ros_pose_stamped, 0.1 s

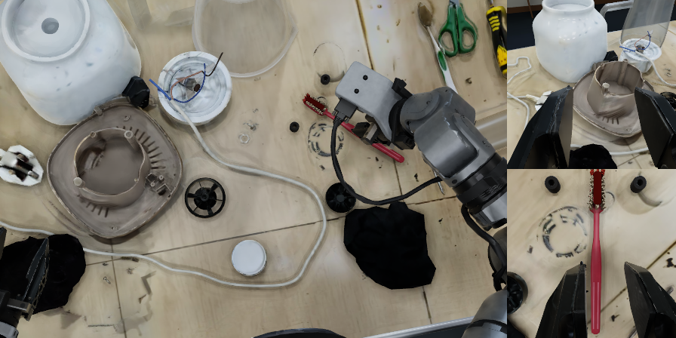R 342 -152 53, 28 31 -91, 76 -65 1, 27. L 228 275 172, 89 -36 -27, -37 -93 4, 46. Camera 113 30 964, 20 -3 -98, -14 -99 0
right_pose: {position: {x: 0.3423, y: -0.1517, z: 0.0526}, orientation: {x: -0.888, y: -0.407, z: -0.197, w: 0.084}}
right_gripper: {position: 0.0274}
left_pose: {position: {x: 0.2282, y: 0.2755, z: 0.1717}, orientation: {x: 0.784, y: -0.138, z: 0.592, w: 0.127}}
left_gripper: {position: 0.0461}

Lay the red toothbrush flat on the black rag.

right_pose: {position: {x: 0.3398, y: -0.1518, z: 0.0399}, orientation: {x: -0.896, y: -0.407, z: -0.163, w: 0.072}}
right_gripper: {position: 0.0282}
left_pose: {position: {x: 0.2311, y: 0.2586, z: 0.1719}, orientation: {x: 0.783, y: -0.161, z: 0.588, w: 0.124}}
left_gripper: {position: 0.0350}
